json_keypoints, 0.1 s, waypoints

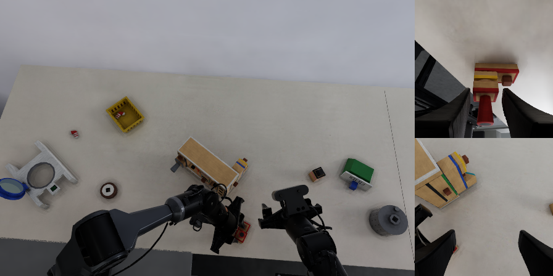R 228 -232 144, 54 18 -83, 29 -96 -2, 81. L 155 -123 58, -22 -46 -86, 91 -42 -1, 39. Camera 71 -36 966, 39 2 -92, 6 -100 0
{"right": {"points": [163.5, -253.0, 243.1, 213.0, -183.5, 144.9, 242.5, -279.7, 143.3]}, "left": {"points": [181.0, -67.9, 161.9, 181.2, -135.1, 58.3, 128.0, -110.2, 58.7]}}

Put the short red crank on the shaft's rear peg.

{"right": {"points": [166.1, -253.1, 247.1, 216.3, -182.1, 150.2, 246.8, -278.6, 148.1]}, "left": {"points": [177.1, -72.9, 148.5, 176.3, -140.0, 44.9, 124.3, -114.6, 45.0]}}
